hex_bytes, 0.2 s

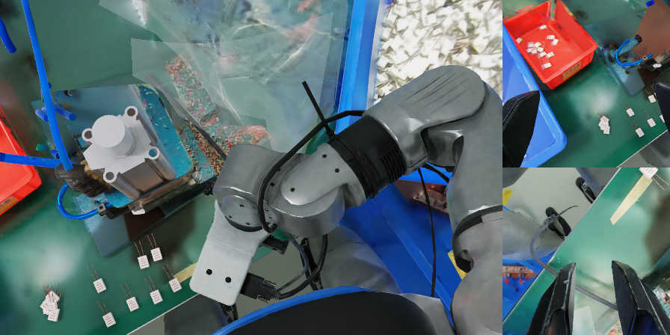R -10 675 43, -7 97 -21, -93 2 38, 25. L -276 543 -38, 3 59 81, 100 -4 -1, 82. Camera 747, 0 98 18, 100 0 0

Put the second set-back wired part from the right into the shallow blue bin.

8E890388580F75C70AB03800800800800800800000
